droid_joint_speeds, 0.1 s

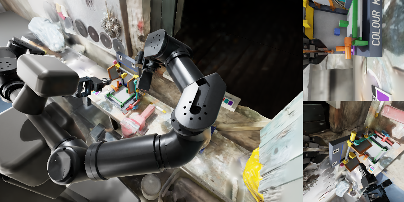R joints 61 -135 -77 -102 34 -45 16, 456 -8 337, 27 69 -68, -63 66 42, 7. L joints -76 76 -122 -142 -108 16 -68, 402 217 127, 92 -1 -39, 1 100 -1, 5. Camera 12 -461 824, 48 41 -77, 65 -76 0

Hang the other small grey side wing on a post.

[0.00, 0.00, 0.00, 0.00, 0.00, 0.00, 0.00, 0.94, 0.00, 0.00, 0.00, 0.00, 0.00, 0.00, 0.00, 1.00]
